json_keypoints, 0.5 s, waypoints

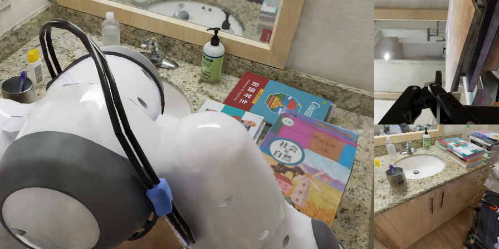R 486 166 174, 13 99 0, 1 0 -100, 60. Camera 210 -266 813, 13 72 -68, 99 -10 8
{"arm": {"points": [469.9, 46.6, 173.6, 485.2, 165.4, 214.1, 486.1, 165.7, 134.2]}}

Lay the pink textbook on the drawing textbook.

{"arm": {"points": [469.7, 53.0, 181.1, 484.4, 172.0, 221.4, 484.3, 172.2, 141.3]}}
